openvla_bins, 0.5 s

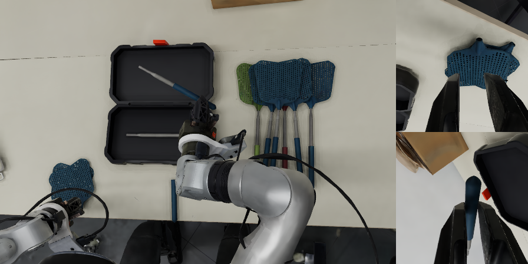R 5 -57 751, 8 -80 59, -35 53 77, 12. L -276 159 845, 7 -8 99, -91 40 10, 23. Camera 864, -17 -22 -96

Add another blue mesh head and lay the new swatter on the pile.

128 128 128 128 128 128 0 128 128 128 127 128 127 76
